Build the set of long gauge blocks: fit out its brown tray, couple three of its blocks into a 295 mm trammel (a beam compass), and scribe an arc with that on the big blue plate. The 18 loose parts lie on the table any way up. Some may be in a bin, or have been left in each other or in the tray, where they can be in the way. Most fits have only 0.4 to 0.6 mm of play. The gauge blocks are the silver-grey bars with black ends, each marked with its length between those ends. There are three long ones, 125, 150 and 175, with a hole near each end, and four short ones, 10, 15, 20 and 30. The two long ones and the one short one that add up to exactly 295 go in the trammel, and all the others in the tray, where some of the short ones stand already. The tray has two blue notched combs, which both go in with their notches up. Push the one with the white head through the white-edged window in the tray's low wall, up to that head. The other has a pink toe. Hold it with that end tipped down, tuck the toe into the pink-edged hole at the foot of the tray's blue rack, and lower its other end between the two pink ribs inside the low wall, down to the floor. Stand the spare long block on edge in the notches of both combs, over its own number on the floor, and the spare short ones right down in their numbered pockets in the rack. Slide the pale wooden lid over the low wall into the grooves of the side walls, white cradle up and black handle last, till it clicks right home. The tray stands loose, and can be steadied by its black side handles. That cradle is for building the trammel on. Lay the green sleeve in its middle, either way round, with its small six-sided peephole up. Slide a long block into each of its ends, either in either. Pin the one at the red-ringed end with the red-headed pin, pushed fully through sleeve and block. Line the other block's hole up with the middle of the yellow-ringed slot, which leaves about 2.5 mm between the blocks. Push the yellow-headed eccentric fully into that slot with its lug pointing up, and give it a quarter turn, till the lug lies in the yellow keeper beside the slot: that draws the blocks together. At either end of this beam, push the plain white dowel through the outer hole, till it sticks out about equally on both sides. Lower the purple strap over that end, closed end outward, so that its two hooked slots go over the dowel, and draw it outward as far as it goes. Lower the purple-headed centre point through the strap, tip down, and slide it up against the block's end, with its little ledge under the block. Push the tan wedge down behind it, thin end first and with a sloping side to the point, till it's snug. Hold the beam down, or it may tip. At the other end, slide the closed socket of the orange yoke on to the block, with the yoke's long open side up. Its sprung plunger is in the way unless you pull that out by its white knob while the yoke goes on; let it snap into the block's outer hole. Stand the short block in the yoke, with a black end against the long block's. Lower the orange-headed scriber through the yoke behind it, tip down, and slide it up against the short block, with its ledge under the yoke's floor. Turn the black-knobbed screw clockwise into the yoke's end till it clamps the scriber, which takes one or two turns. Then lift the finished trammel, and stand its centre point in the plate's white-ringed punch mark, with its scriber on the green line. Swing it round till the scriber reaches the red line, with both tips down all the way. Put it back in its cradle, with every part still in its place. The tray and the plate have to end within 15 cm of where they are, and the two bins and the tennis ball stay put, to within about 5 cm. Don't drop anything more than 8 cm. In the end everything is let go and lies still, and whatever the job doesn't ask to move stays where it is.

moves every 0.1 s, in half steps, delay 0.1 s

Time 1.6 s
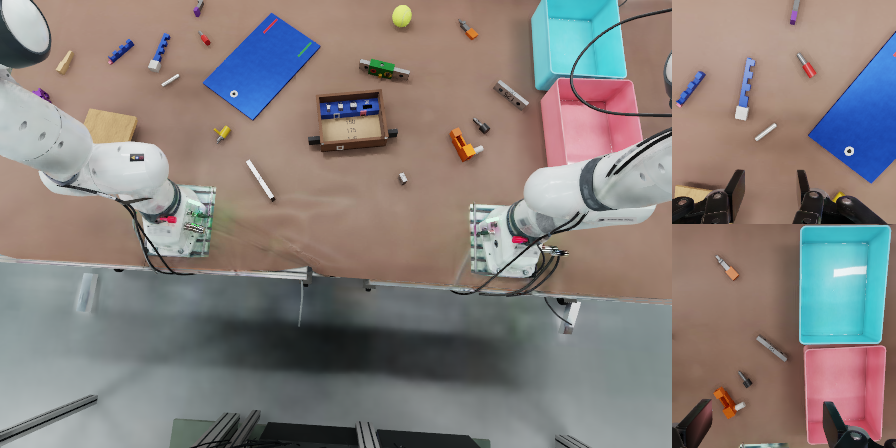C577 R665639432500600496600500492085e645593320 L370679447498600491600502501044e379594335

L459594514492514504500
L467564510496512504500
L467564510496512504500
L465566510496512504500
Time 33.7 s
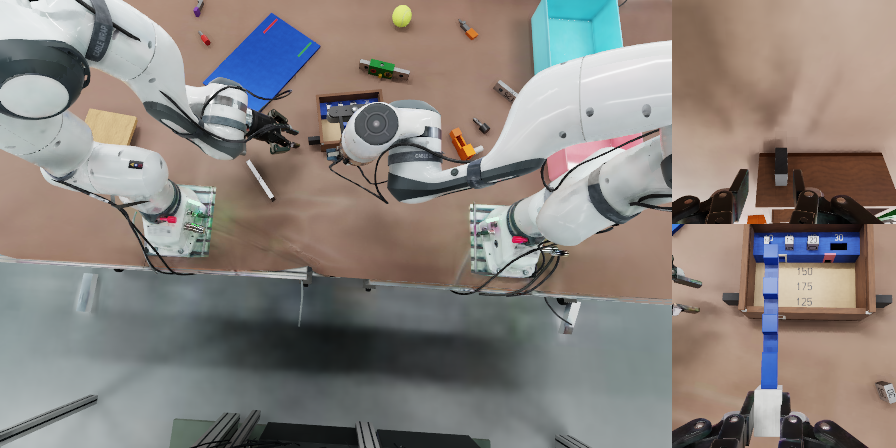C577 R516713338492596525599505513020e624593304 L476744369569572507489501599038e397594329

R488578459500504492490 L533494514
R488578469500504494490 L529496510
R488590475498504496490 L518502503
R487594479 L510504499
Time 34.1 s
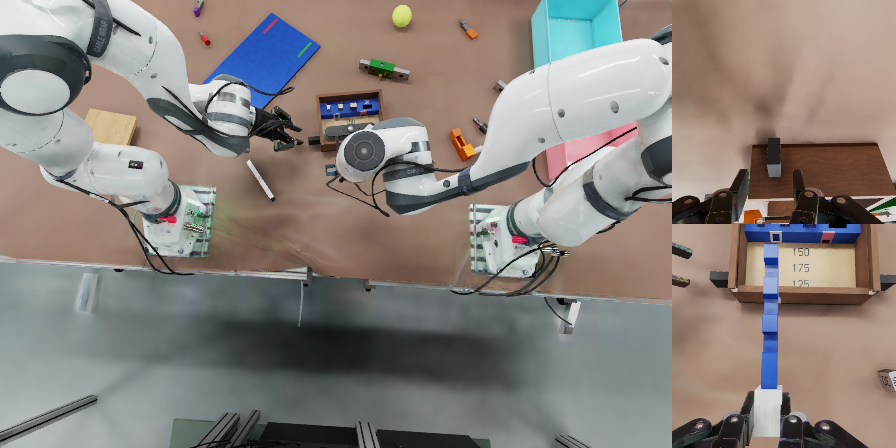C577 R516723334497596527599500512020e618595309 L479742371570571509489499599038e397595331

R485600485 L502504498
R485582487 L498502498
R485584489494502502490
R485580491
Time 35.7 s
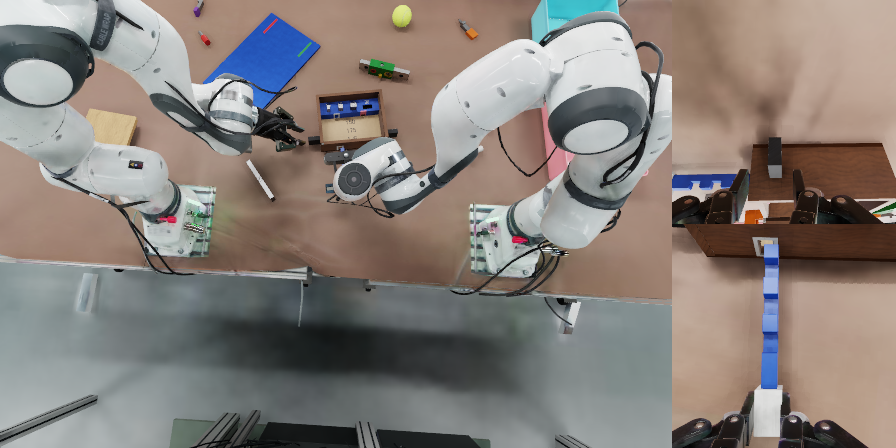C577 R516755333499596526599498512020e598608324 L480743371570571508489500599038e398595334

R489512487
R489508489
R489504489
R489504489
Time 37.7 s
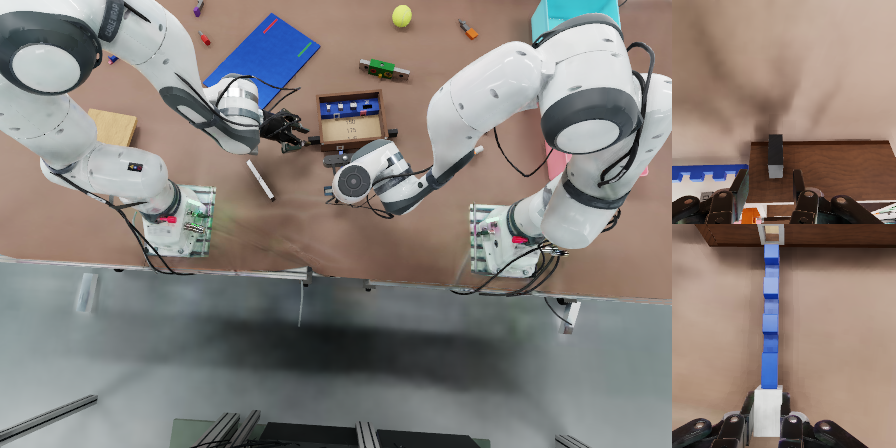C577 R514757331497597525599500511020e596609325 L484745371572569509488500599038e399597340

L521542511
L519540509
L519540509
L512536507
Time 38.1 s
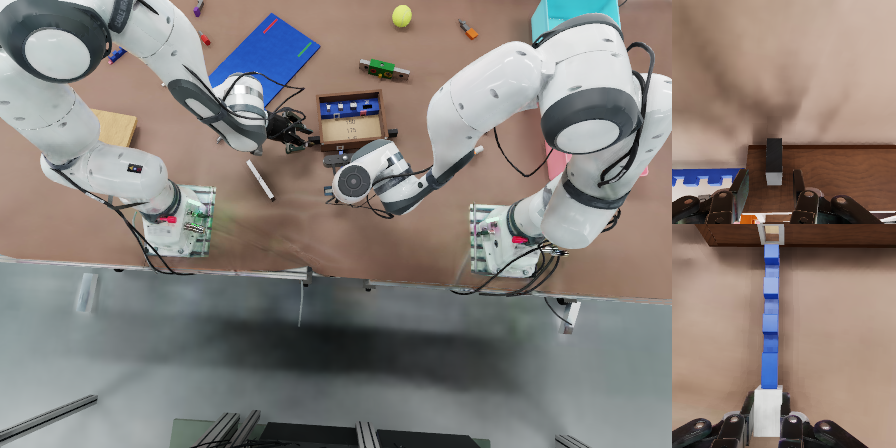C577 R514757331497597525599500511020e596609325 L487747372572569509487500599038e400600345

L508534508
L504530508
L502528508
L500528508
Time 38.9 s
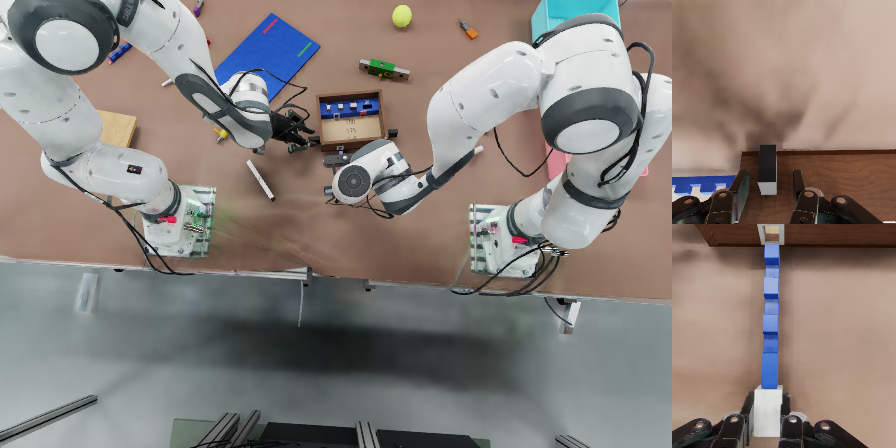C577 R514757331497597525599500511020e596609325 L488750373571570509488499599038e401602350

L500510494
hold
L498496500
L498492502
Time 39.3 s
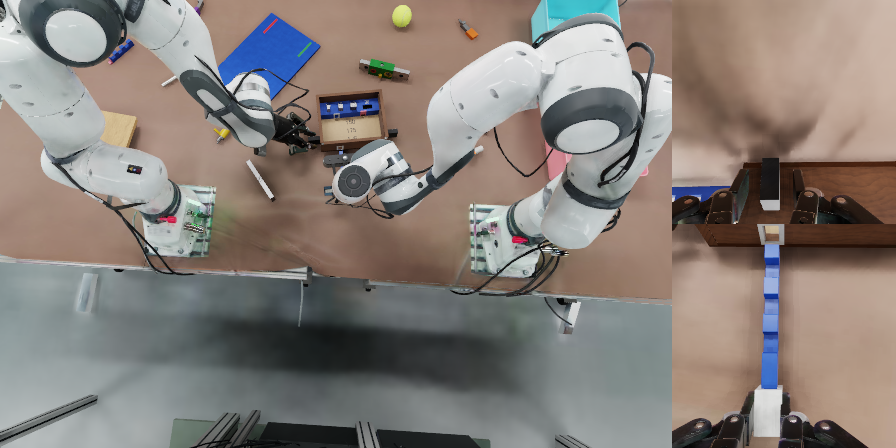C577 R514757331497597525599500511020e596609325 L488753372570571507489501599038e402604353

L498492502
L498492502
L498492502
L498492502
L498492502
L498492500
L498494500
L496496498
L496498496
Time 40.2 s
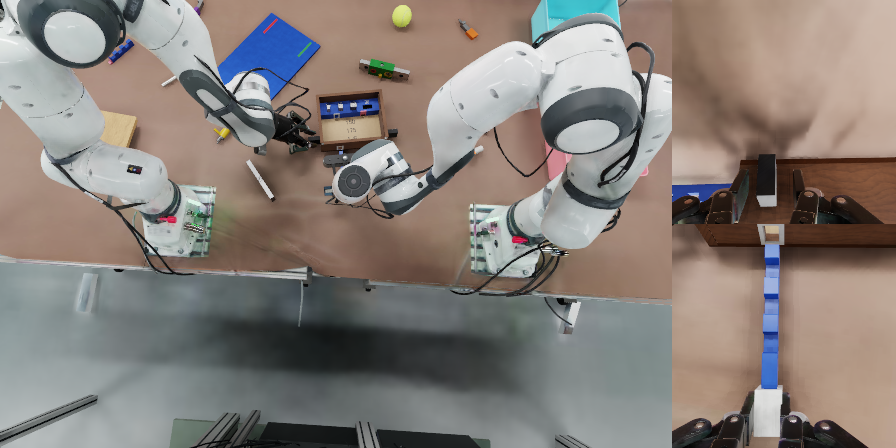C577 R514757331497597525599500511020e596609325 L489752373570571508489500599038e402604353

L498498494
L498500492
L496500492
L496500494
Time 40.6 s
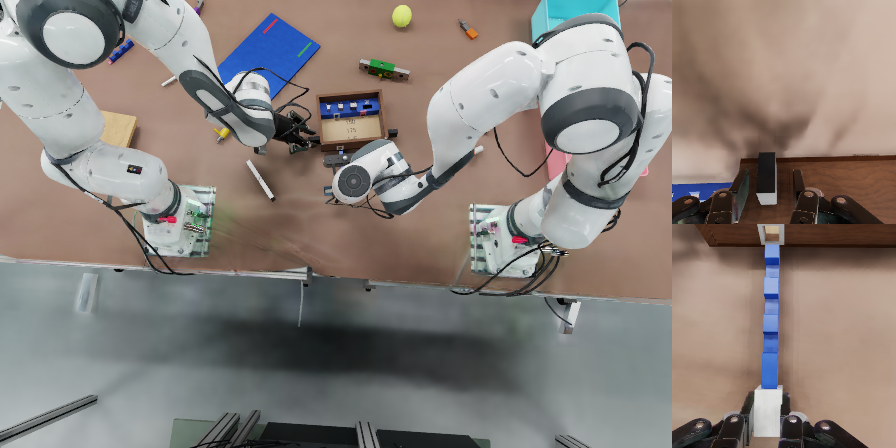C577 R514757331497597525599500511020e596609325 L489752373570571508489499599038e402603352

hold
hold
hold
hold
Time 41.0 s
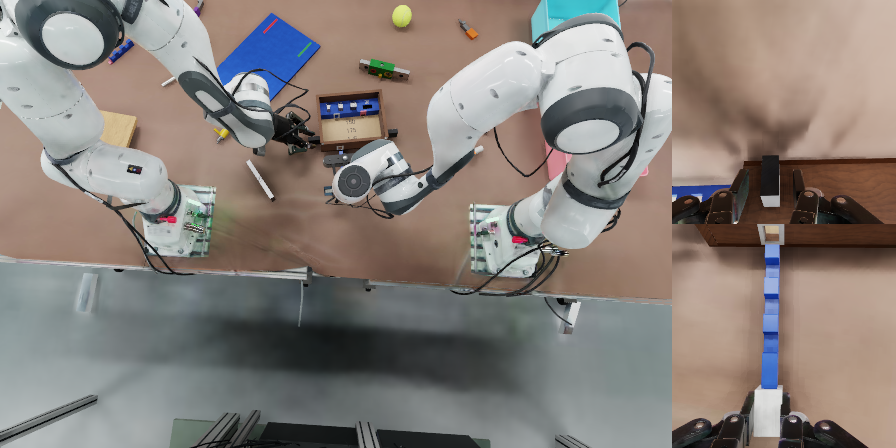C577 R514757331497597525599500511020e596609325 L488752372570571508489500599038e402603352

hold
L502500500500500498462
L502500500500500498462
L502500500500500498464
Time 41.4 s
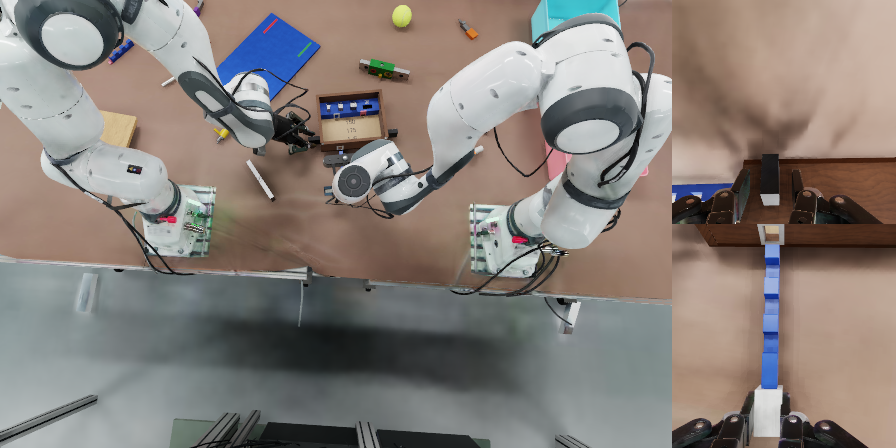C577 R514757331497597525599500511020e596609325 L488752372570571508489500599027e402603352

L500500502500500498481
L500500502500500498485
L500500502500500498485
L500500502500500498485
hold
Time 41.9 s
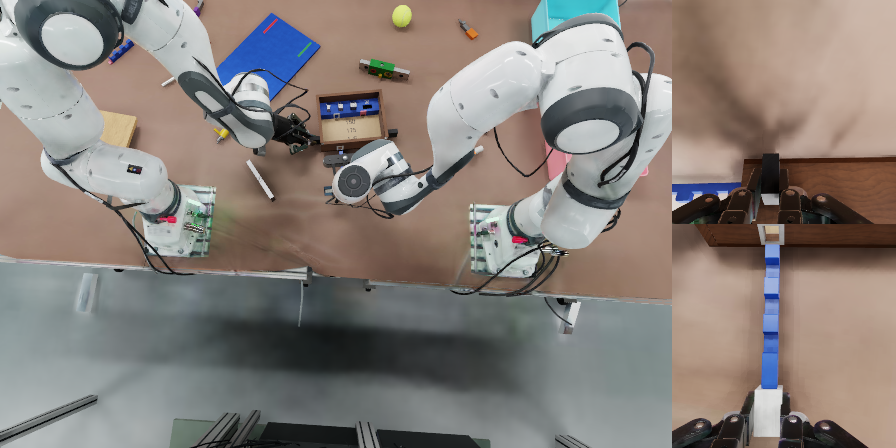C577 R514757331497597525599500511020e596609325 L488752372570571508489500599015e402603352

hold
hold
hold
hold
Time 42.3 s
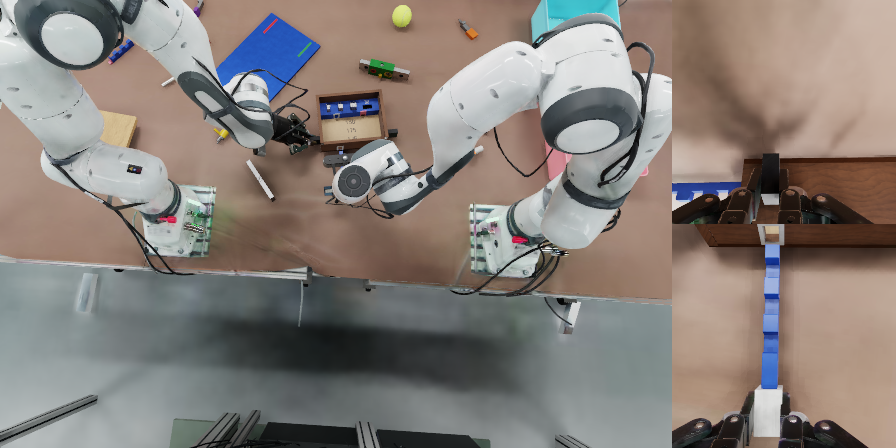C577 R514757331497597525599500511020e596609325 L488752372571570508489500599015e402603352

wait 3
R500498504
R500498508
R501496510502498502490
R501496512
R499496512
R499496512
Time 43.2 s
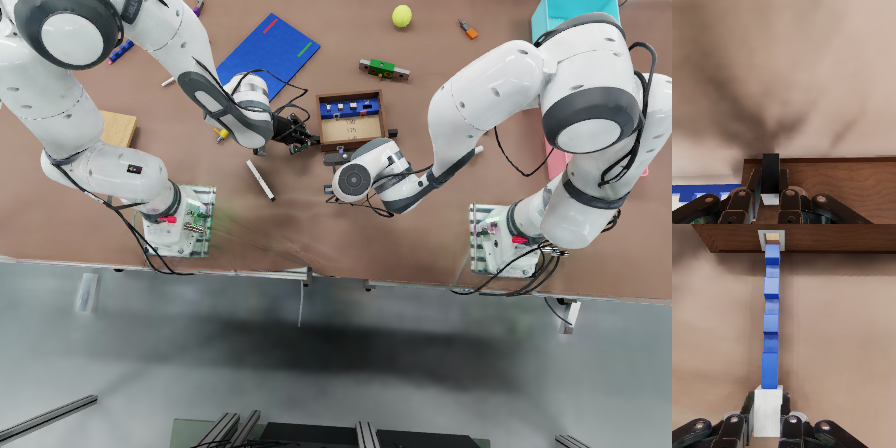C577 R514756332497597525599500511020e597609325 L488752372571570508489500599015e402603352

R499498512
R499500514
R499502514
R499502514
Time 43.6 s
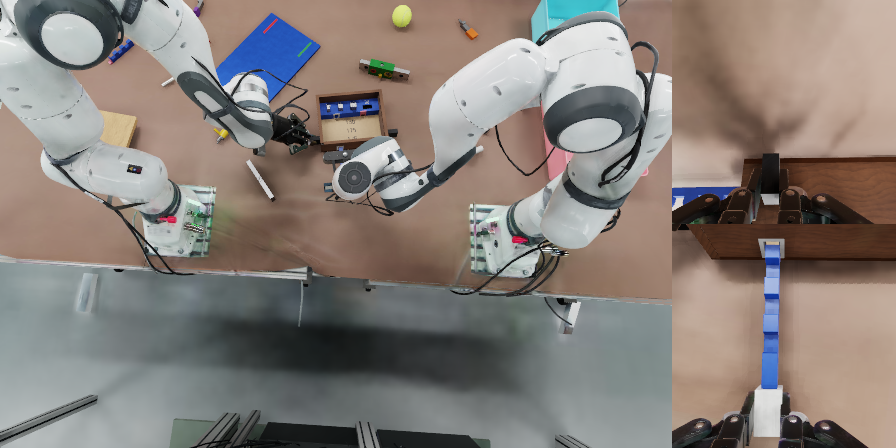C577 R514756334496597526599501512020e597609325 L488752372571570508489500599015e401603352

R499502514
R497502516
R497502516
R497502514
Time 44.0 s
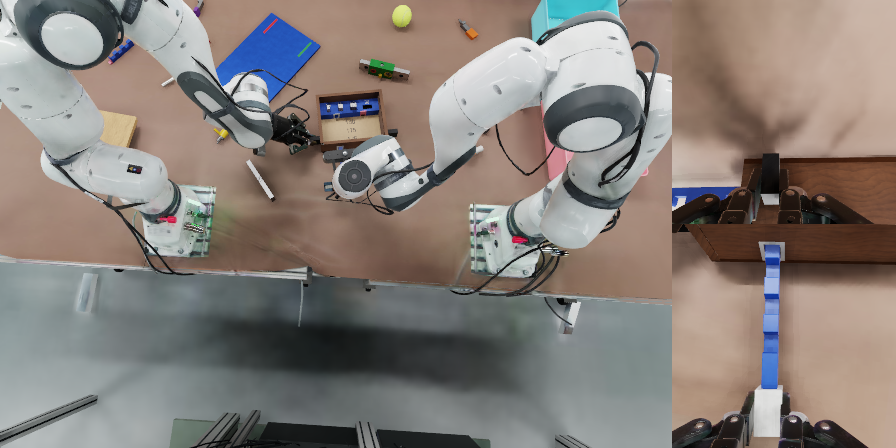C577 R514756334496597526599500512020e597609325 L488752372571570508489500599015e401603352

R497502514
R497502514
R497502512
R499502512
R499502512
R499502512
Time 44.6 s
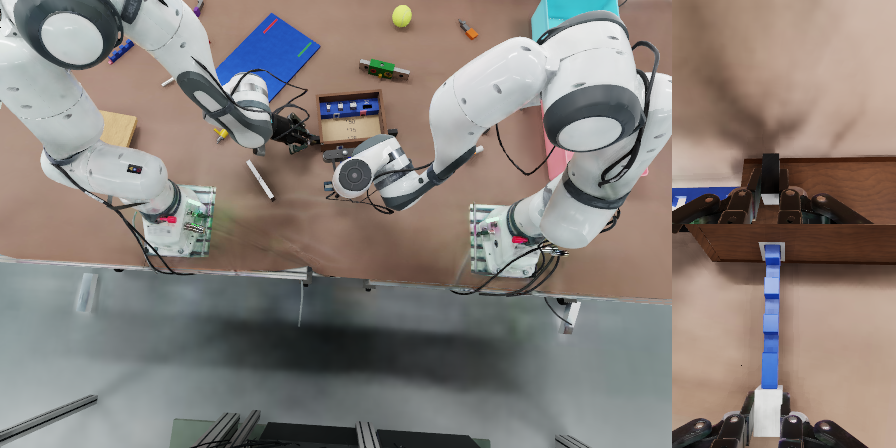C577 R514756335496597525599501512020e597609325 L488752373571570508489500599015e401603352

R501502512
R501502510
R501502512
R501502512
R501502512
R501502512
R501502512
R500502504
R502500496
R501500490
R503500484
R503500482
R501500478
R500502472
R501502476
R501502478
R499502482
R499502484
R499502484
R499502484
R499502484
R499502484
R499502486
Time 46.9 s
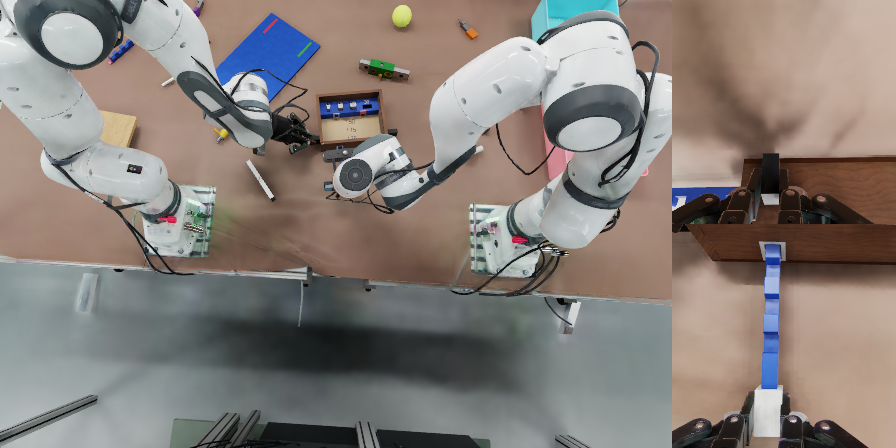C577 R514756335495597525599501513020e597609325 L488752373571570508489500599015e401603352

R499502486
R499502488
R502502494
hold
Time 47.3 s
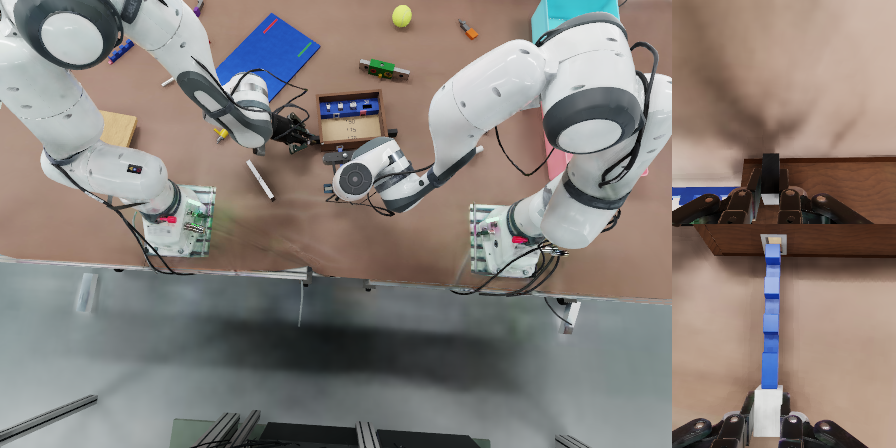C577 R514756333496596526599501512020e597609325 L488752373571570508489500599015e401603352

hold
hold
hold
hold
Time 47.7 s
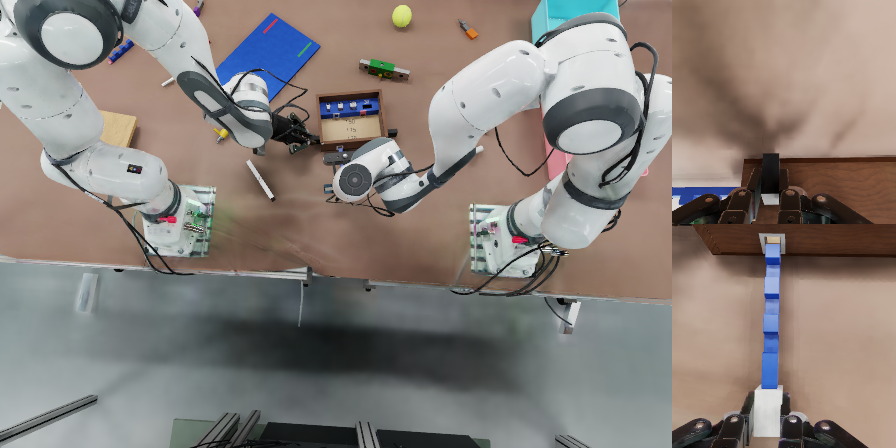C577 R514756333496596526599501512020e597609325 L488752373571570508489500599015e401603352

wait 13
R498498502
R498498504
R498498506498500500490
R496496508
R497496510
R494496508
R494496508
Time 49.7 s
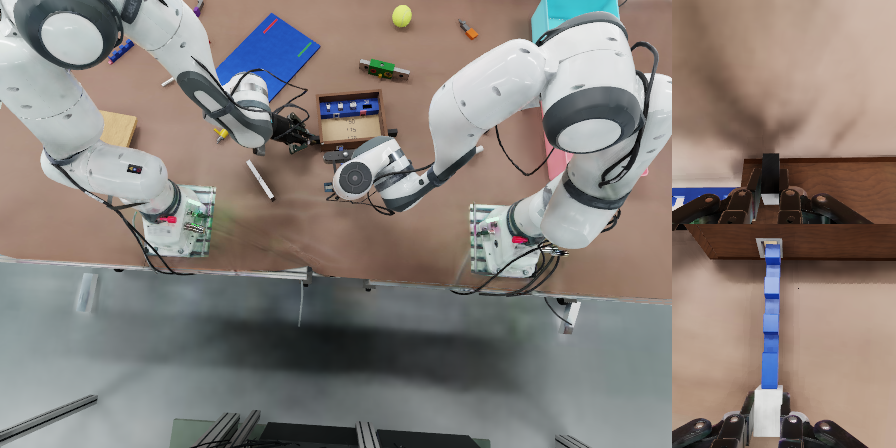C577 R514756334496596526599501511020e597609325 L488752373571570508489500599015e401603352

R495496512
R493496514
R493496516
R493496516
R493496516
R493498516
R493498516
R493498516
R493498516
R493498516
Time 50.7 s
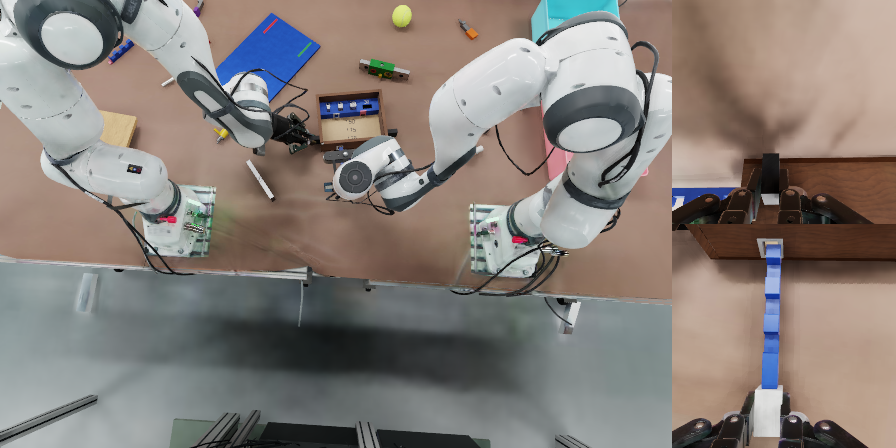C577 R514756334496596526599501512020e597609325 L488752373571570508489500599015e401603352

R493498516
R493498516
R493498516
R493498516
R493498516
R493498516
R497498510
R498498502
R500500496
R499500488
R501500488
R499500482
R497500476
R497500476
R497500480
R497500486
R497500490
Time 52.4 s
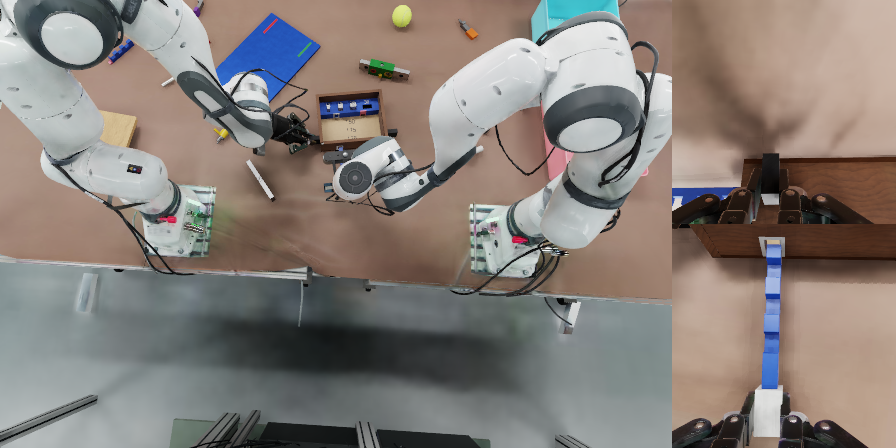C577 R514756334496597526599501512020e597609325 L488752373571570508489500599015e401603352

R498500492
R498500492
R498502492
R498502492
R497502490
R497502490
R497502490
R497502490
R498502492
R500502494
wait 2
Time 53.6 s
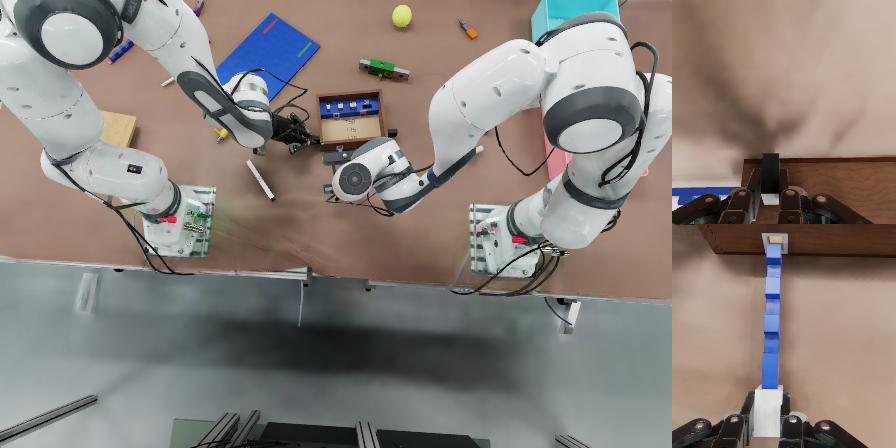C577 R514756333496597526599501513020e597609325 L488752373571570508489500599015e401603352

hold
hold
hold
hold
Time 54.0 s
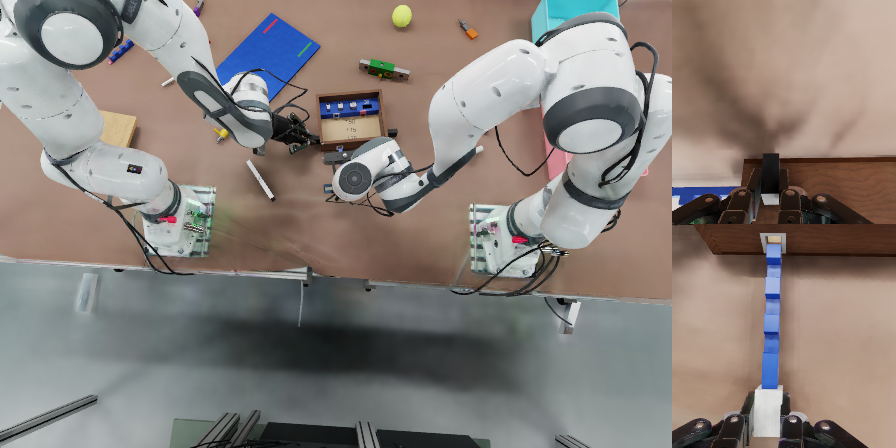C577 R514756333496597525599501512020e597609325 L488752373571570508489500599015e401603352

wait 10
R498498502
R496498504
R496498506
R496498508
R497498510
R499500512
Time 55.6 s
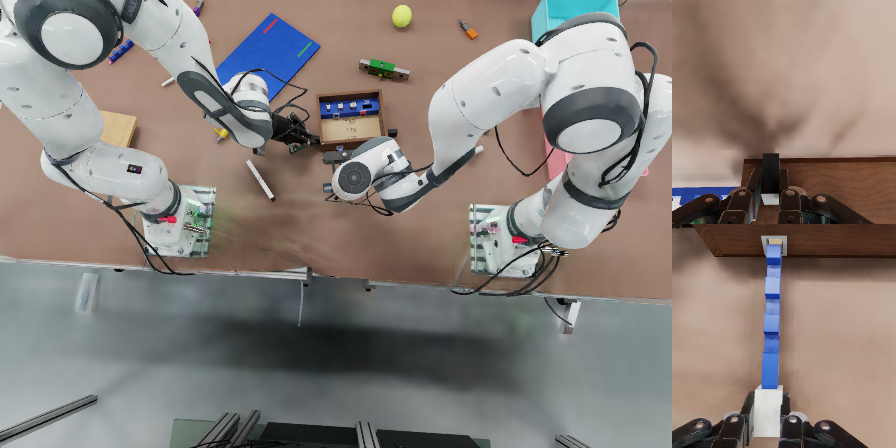C577 R513756333496597525599501512020e597609325 L488752373571570508489500599015e401603352

R499500512
R499500512
R499500512
R499500512
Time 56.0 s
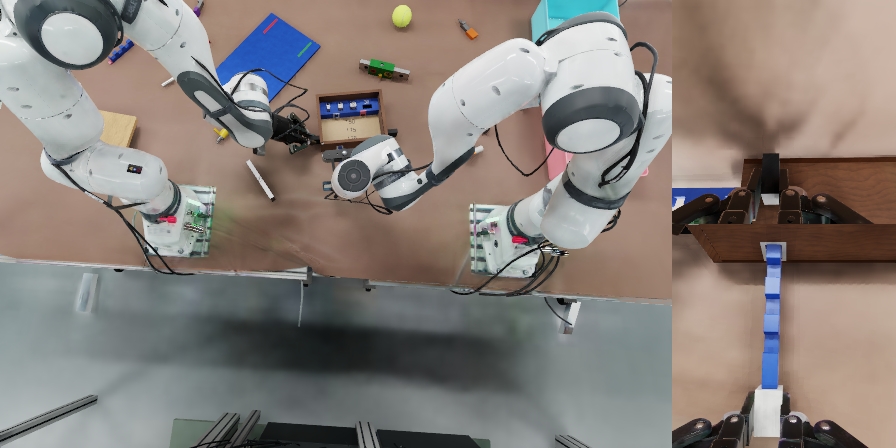C577 R513756335496597526599502511020e597609325 L488752373571570508489500599015e401603352

R499500512
R501500512
R501500512
R501500512
R501500512
R501500512
R501500512
R499500512
R499500512
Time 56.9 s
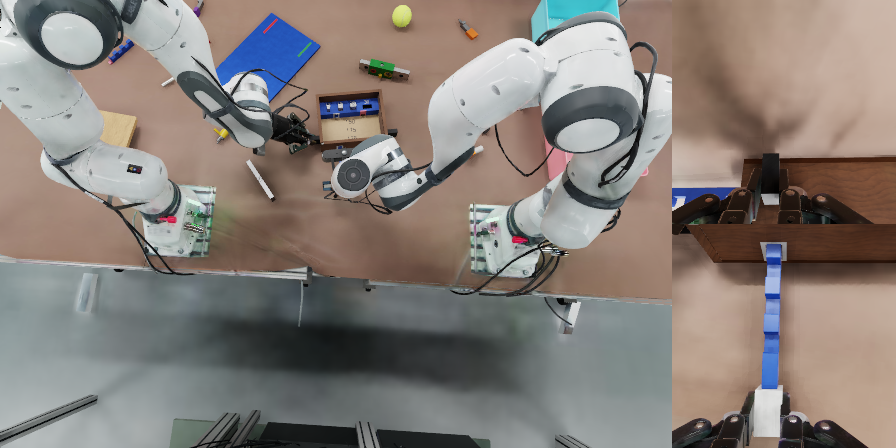C577 R513756335496597525599501511020e597609325 L488752373571570508489500599015e401603352

R499498512
R499498512
R499496512
R499496512
R498498504
R500498496
R501500490
R501504484
R501504484
R503508478
R505510476
R504510474502500498490
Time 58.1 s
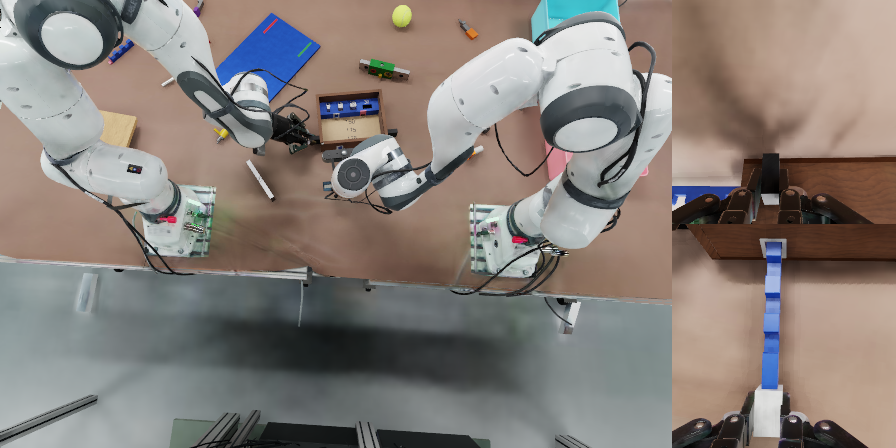C577 R513756334496597525599501512020e597609326 L488752373571570508489500599015e401603352

R503508478
R501506484
R499504488
R500502492
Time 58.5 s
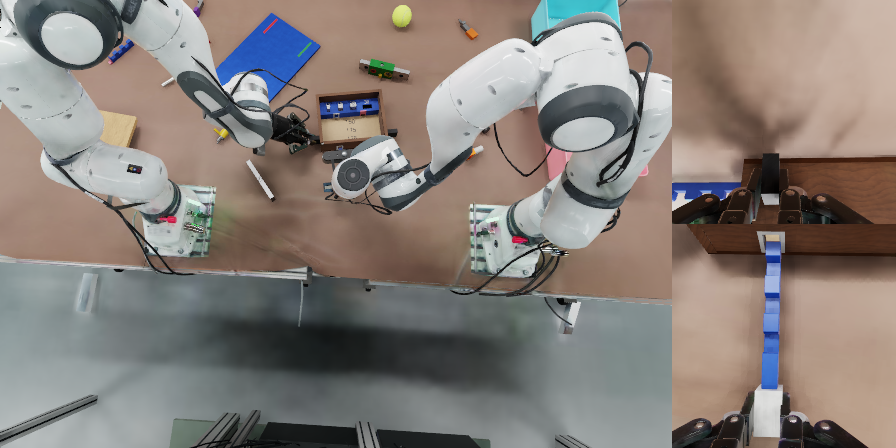C577 R514758334497597524599501512020e596610326 L488752373571570508489500599015e401603352

R500500492
R500500492
R502502492
R503502490
R503502490
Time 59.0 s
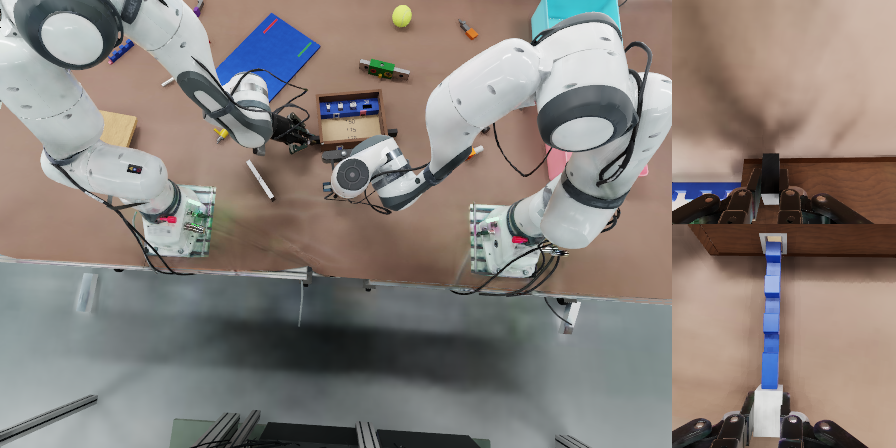C577 R513757334496597524599501512020e596610326 L488752373571570508489500599015e401603352

R503502490
R503502490
R502502492
R500500494
hold
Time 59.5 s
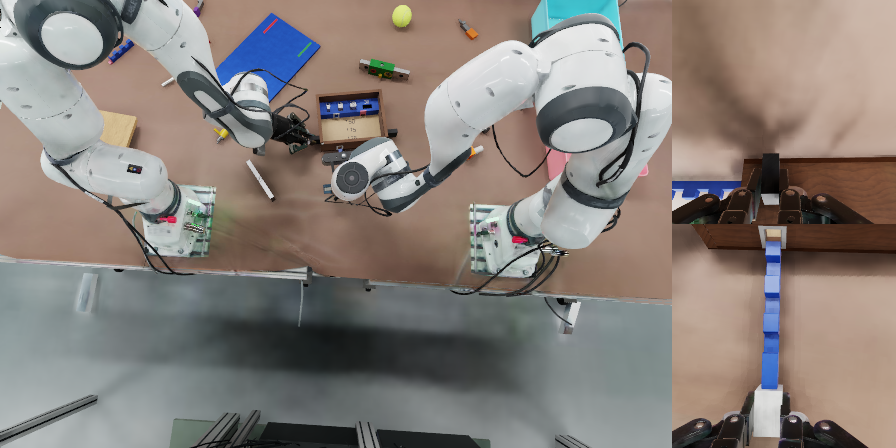C577 R514758333497597525599500512020e595610326 L488752373571570508489500599015e401603352

hold
R500496502
R500496502
R500496502
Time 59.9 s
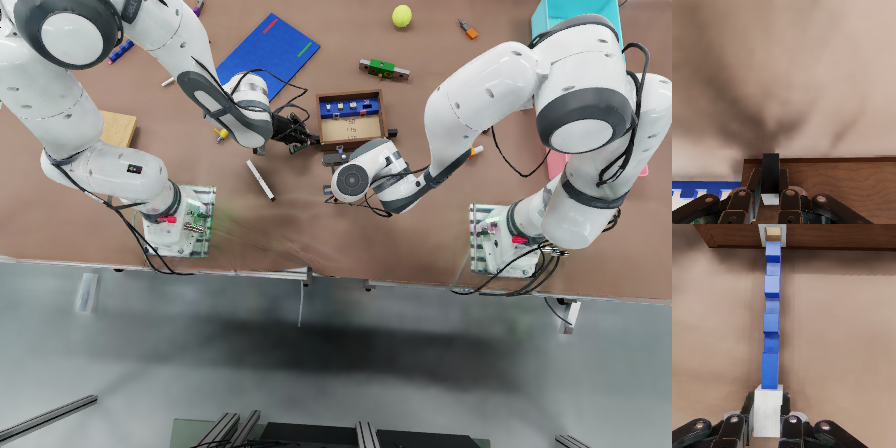C577 R514758333497597525599500512020e595610325 L488752373571570508489500599015e401603352

R500496502
R500496502
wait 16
R502502502
R500502504
R500502506
R500502508
R499504510
R499502510
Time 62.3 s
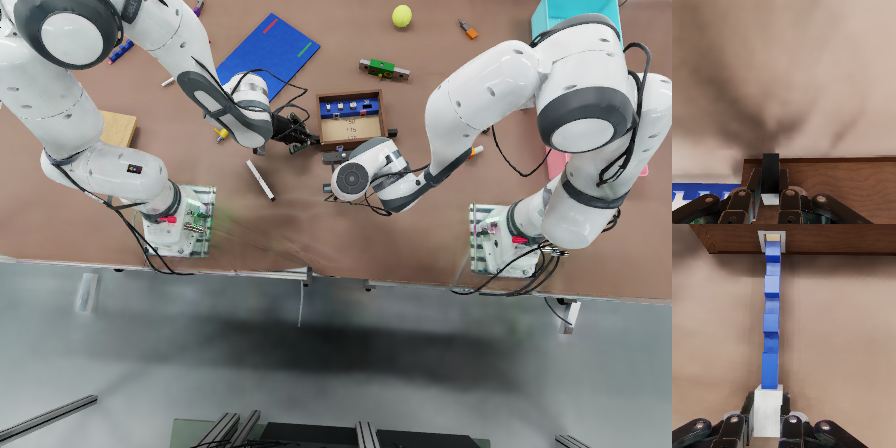C577 R514758334497597526599500511020e596610326 L488752373571570508489500599015e401603352

R497502510
R497504512
R497504516
R495502518
R495504518
R495504518
R495504518
R495502518
R495502518
R495504516
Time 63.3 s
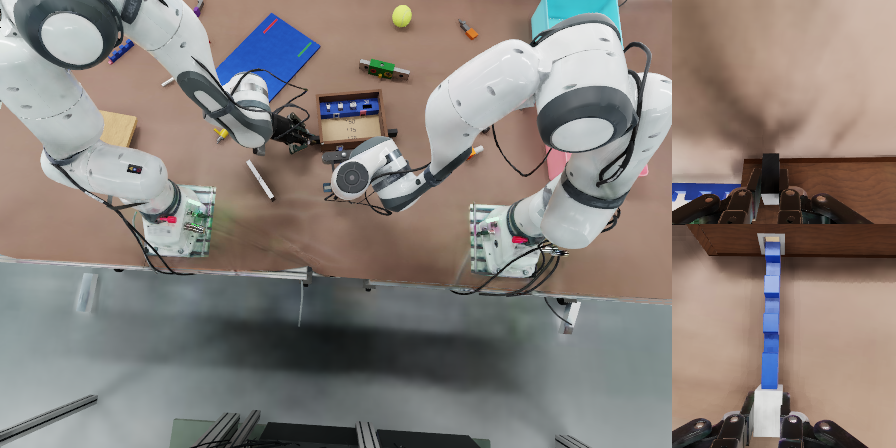C577 R514757334497597526599500511020e596610326 L488752373571570508489500599015e401603352

R497504512
R498506502
R498506494
R497508490
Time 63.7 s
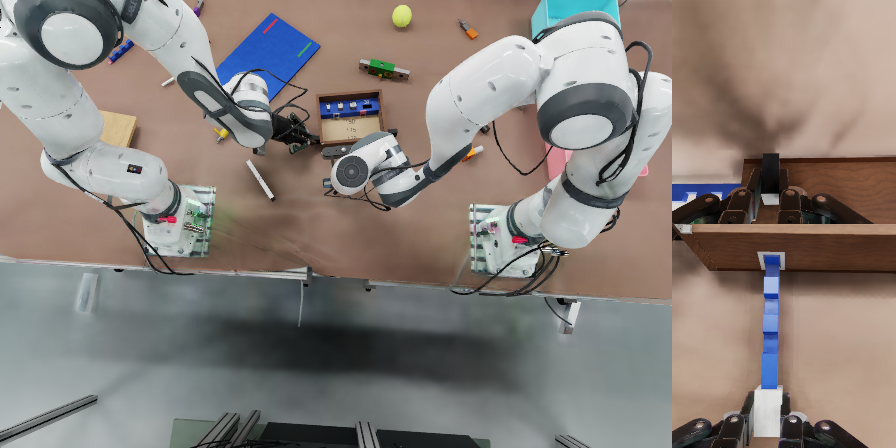C577 R513757338497597526599500512020e596610327 L488752373571570508489500599015e401603352

R497508490
R497508490
R497506490
R497506490
R498506492
R498504494
R498502496
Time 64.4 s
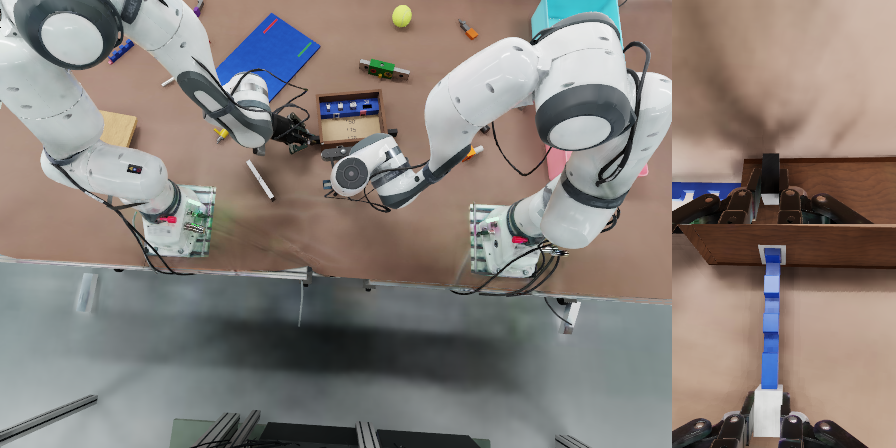C577 R514758337497597526599500512020e596610327 L488752373571570508489500599015e401603352

hold
hold
hold
hold
hold
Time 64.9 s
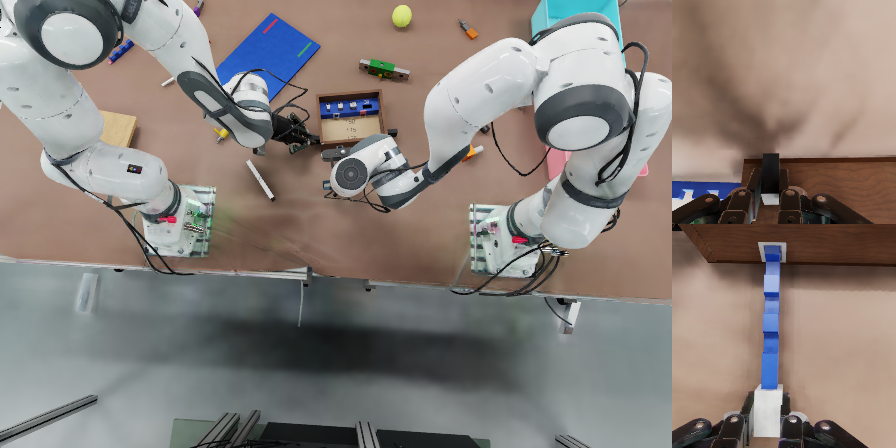C577 R513758336497597526599500512020e595610327 L488752373571570508489500599015e401603352

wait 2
R500500504
R501500510498498502490
R499500514
R501502520
R500500528
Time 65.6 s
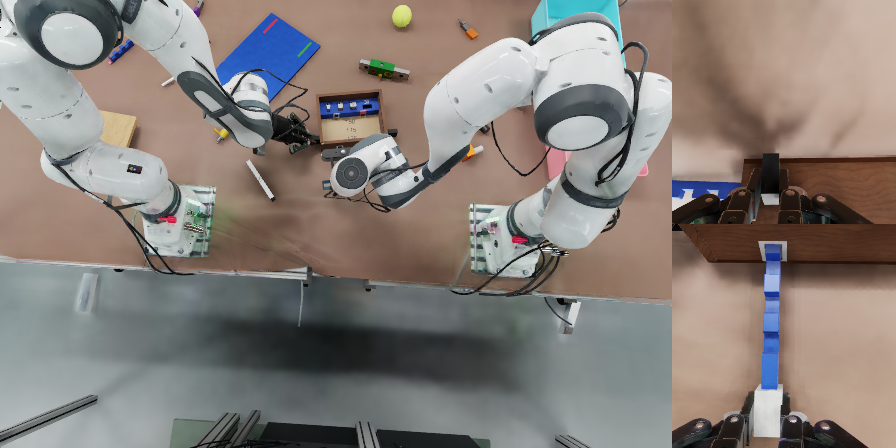C577 R513758336497597525599501511020e595611327 L488752373571570508489500599015e401603352

R500500534
R501500542
R501500544
R501502544
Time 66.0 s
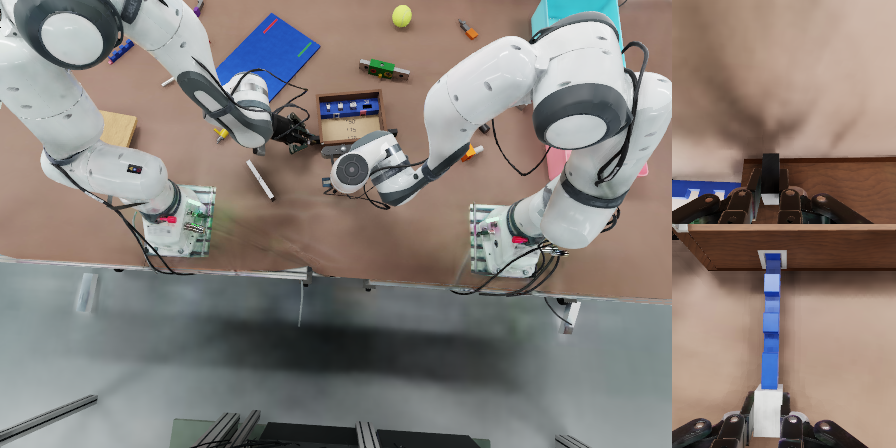C577 R513758338496597525599502511020e595611327 L488752373571570508489500599015e401603352

R501502550
R499502556
R500502564
R498502570
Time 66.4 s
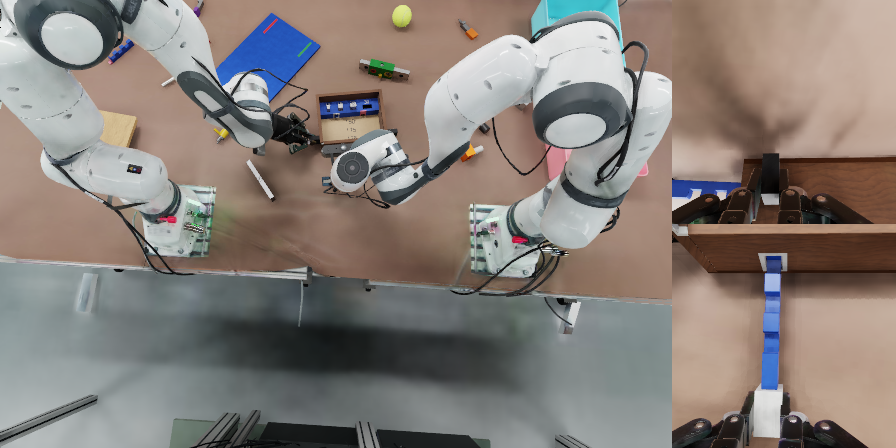C577 R512758339495597524599502511020e596611328 L488752373571570508489500599015e401603352

R499502578
R499502584
R499502588
R499504578
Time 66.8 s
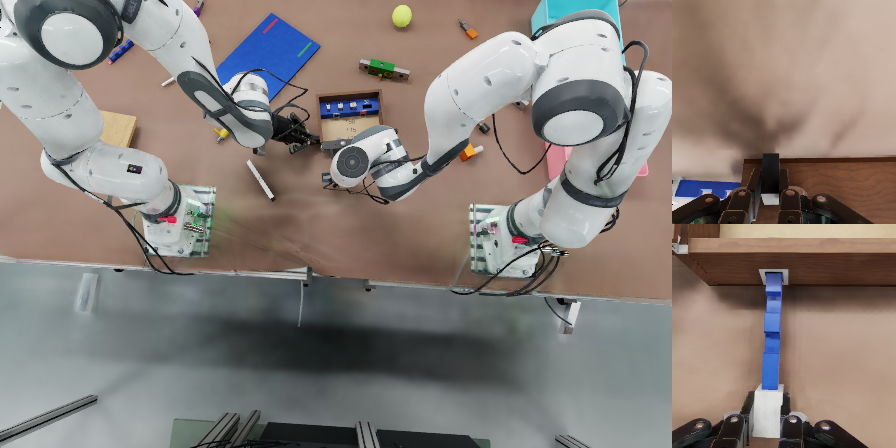C577 R512758344495597524599502511020e596611329 L488752373571570508489500599015e401603352

R501504558 L502500498
R502504564 L504500494
R500504572 L504500494
R499504580 L504500494
R499504586 L504500494
R498504594 L504500494
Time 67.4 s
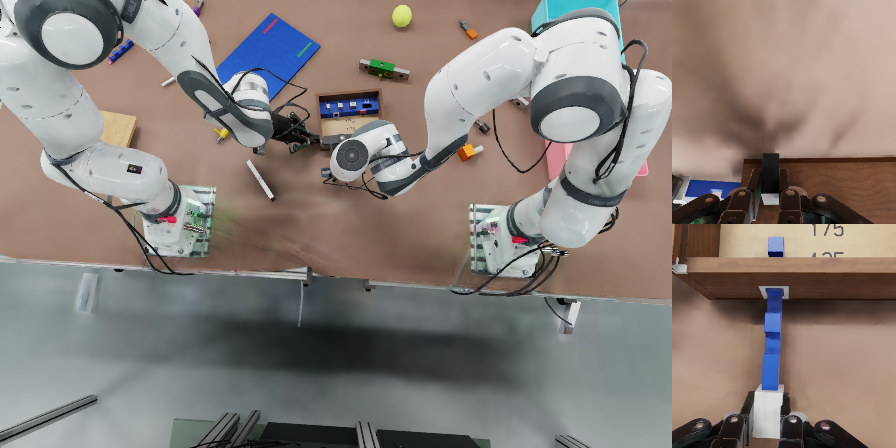C577 R512758346495597524599503512020e596612330 L488752373570570508488500599015e401603352

R498504598 L504500492
R498504594 L505502490
R498504596 L505502486
R498502598 L507502482
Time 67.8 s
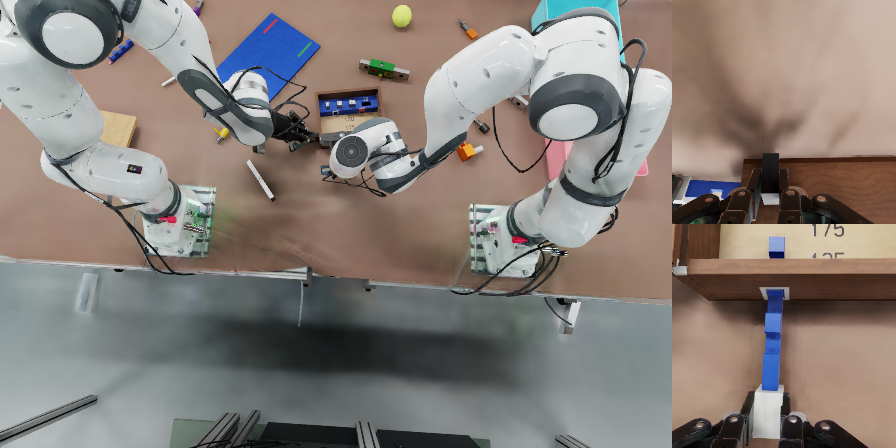C577 R511758348494597524599503512020e596612331 L487752375570570509487499599015e401603352

R500502596 L507502482
R498498600 L507502482
R498496604 L507502480
R498496604 L507502480
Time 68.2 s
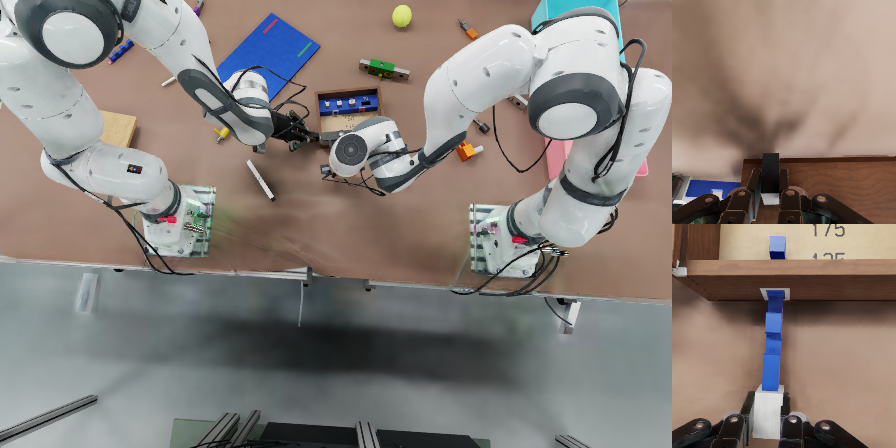C577 R511758348495597523599503512020e596612331 L487752375570570510487499599015e401603352

R498496604 L507502480
R500496602 L507502478
R500496600 L507502478
R500496598 L507502476
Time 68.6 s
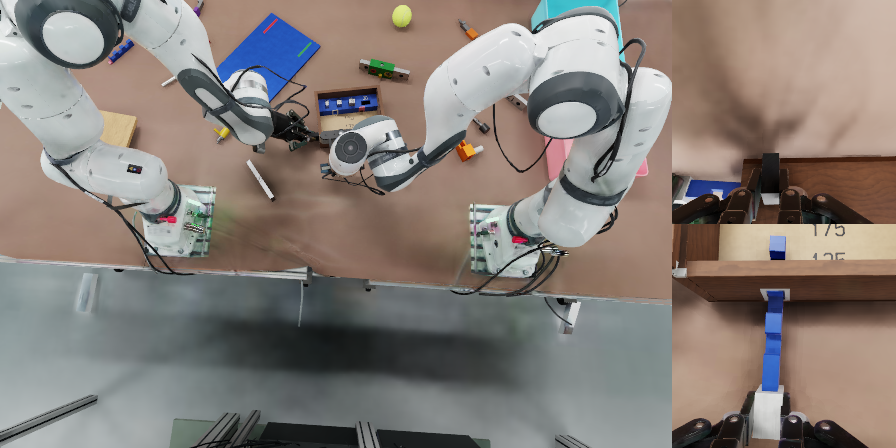C577 R511758349495597523599503512020e596612332 L487752376570570510487499599015e401603352

R500496598 L507502476
R500496598 L507502476
R500496598 L507502476
R500496598 L507502476
R500496598 L507502476
R500496598 L507502476
R500496598 L507502476
R500496598 L507502476
R500500500500500500490 L507502476
L507502476
L507502476
L507502476
R502500500498500498490 L507502476
R506500498496498496490 L507502476
R508498496494496494490 L507502476
R510498493492496492490 L507502476
R510498499492496492490 L507502476
R508500504494496492490 L507502476
R506500508494498494490 L507502476
R507500514496498494490 L507502476
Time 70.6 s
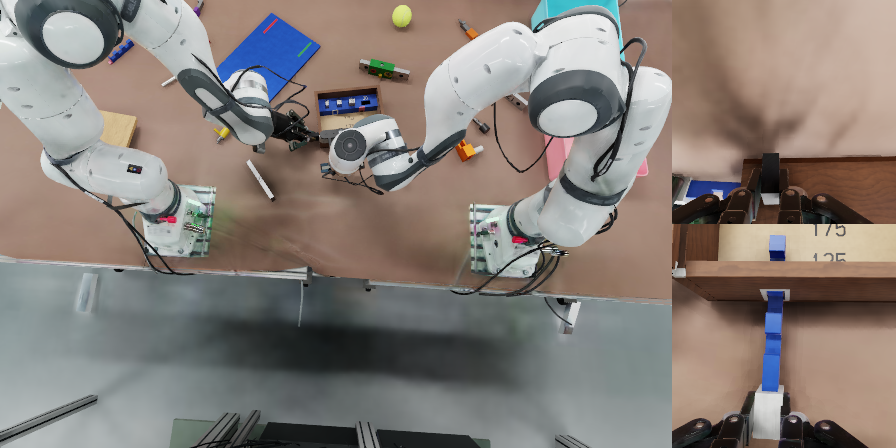C577 R511758349495598521599502513020e596612332 L487752376570570510487499599015e401603352

R505500520496498494490 L507502476
R504500526496498494490 L507502476
R504500534496498494490 L507502476
R503500542496498494490 L507502476
